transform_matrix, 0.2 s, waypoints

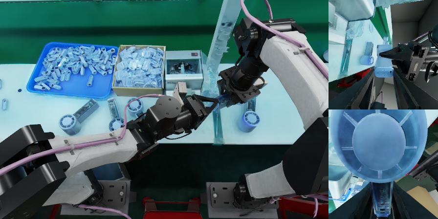R 263 -172 157, -10 15 -98, -87 -50 1, 29. L 234 -121 173, 47 -84 -26, 13 -23 96, 39. Camera -5 -1 704, 39 2 -92, 2 -100 -2
right matrix: 0.487 -0.867 -0.103 0.263 -0.854 -0.498 0.153 -0.172 -0.184 0.014 -0.983 0.157; gripper: 0.029
left matrix: 0.871 0.135 0.472 0.234 0.490 -0.226 -0.842 -0.121 -0.007 0.965 -0.263 0.173; gripper: 0.039

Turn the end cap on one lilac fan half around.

right matrix: 0.496 -0.861 -0.113 0.264 -0.841 -0.508 0.185 -0.173 -0.217 0.003 -0.976 0.157; gripper: 0.000
left matrix: 0.871 0.135 0.472 0.235 0.490 -0.226 -0.842 -0.121 -0.007 0.965 -0.263 0.174; gripper: 0.070
